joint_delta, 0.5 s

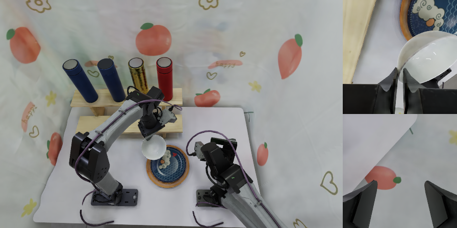R joints 34 26 27 -52 41 -57, 179 -270 153, 76 -28 -59, 58 -10 81, 76. L joints -30 94 81 -75 10 32, 231 84 148, -4 -17 -98, -89 -45 11, 8. Camera -126 -29 927, 52 1 -85, 1 -100 -1

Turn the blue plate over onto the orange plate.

R367349466581364321510 L445598505489589446492
